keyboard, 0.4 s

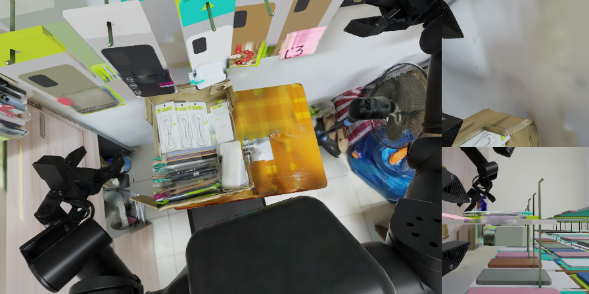R 255 359 356, -97 -7 -24, -24 0 97, 53. L -359 634 138, 2 59 81, 100 3 -4, 103. Camera 813, 0 98 21, 100 0 0

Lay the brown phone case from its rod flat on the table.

R> a15 s4 x1
